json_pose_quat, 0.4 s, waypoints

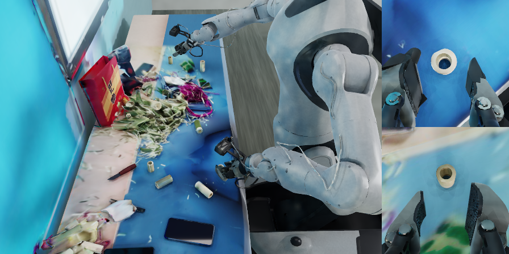R 463 -660 72, 72 -26 -64, -34 -94 0, 41. L 267 149 37, 58 -49 -65, -64 -77 0, 41. Camera 388 916 942, 0 -74 -67, -100 1 -1
{"right": {"position": [0.463, -0.660, 0.072], "rotation": [0.073, 0.893, -0.157, 0.416], "gripper": 0.041}, "left": {"position": [0.267, 0.149, 0.037], "rotation": [0.143, 0.854, -0.311, 0.392], "gripper": 0.041}}

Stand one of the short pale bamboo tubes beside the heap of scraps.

{"right": {"position": [0.463, -0.661, 0.072], "rotation": [0.073, 0.893, -0.156, 0.416], "gripper": 0.040}, "left": {"position": [0.271, 0.147, 0.033], "rotation": [0.142, 0.854, -0.311, 0.392], "gripper": 0.032}}
